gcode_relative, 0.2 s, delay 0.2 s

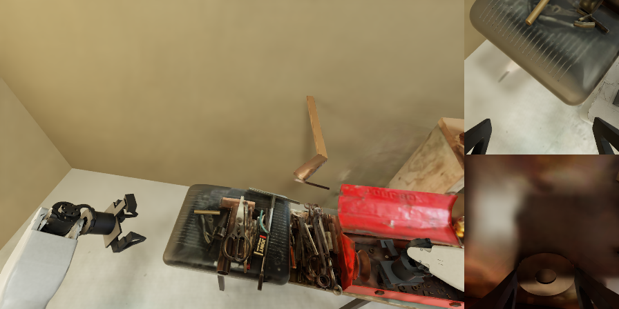R 382 -456 15, -5 1 -100, 6 -100 -2, 51. L 475 349 209, 30 -54 -79, -87 -49 0, 89. Base. Camera 157 61 862, 69 0 -72, 1 -100 0

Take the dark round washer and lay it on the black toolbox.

T1 G91 G1 X-5.4 Y0.9 Z21.7 A0.2 B0.6 C0.0 S39.7
T2 G91 G1 X0.6 Y-13.7 Z3.4 A-3.0 B-0.8 C1.6 S69.7
